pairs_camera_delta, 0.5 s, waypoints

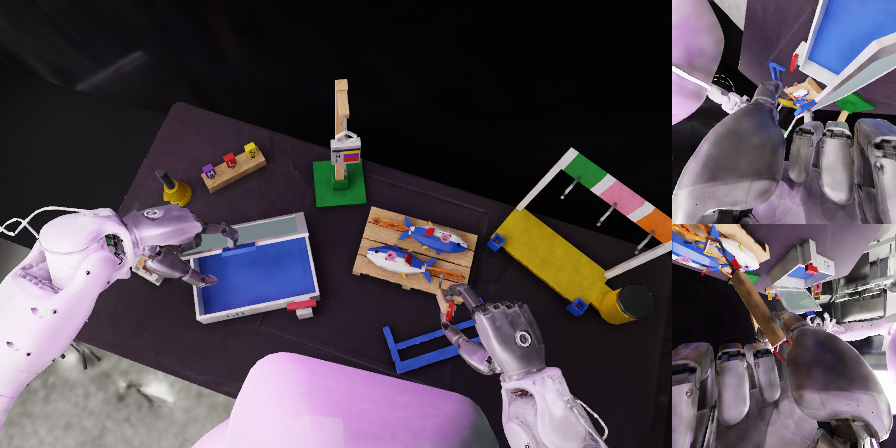R 180 132 817, -52 -27 81, -26 95 16, 17, tips -48 -81 193, -46 -107 194, -27 -77 97, -7 -80 91, 11 -88 81. L -198 62 840, 48 51 71, 37 -86 37, 57, tips -55 62 196, -54 129 197, -27 77 97, -6 80 92, 12 87 83. Camera 1032, 0 -34 -94

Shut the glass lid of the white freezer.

R: position x=+0 y=+0 z=+0 rotation rx=+0.4 ry=+0.6 rz=-0.2 grip=-17 thumb thumb_x=+0 thumb_y=+0 thumb_z=+0 index index_x=+0 index_y=+0 index_z=+0 | L: position x=+4 y=+27 z=+7 rotation rx=-0.5 ry=-0.6 rz=+0.9 grip=+2 thumb thumb_x=+0 thumb_y=+0 thumb_z=+0 index index_x=+0 index_y=-1 index_z=+0
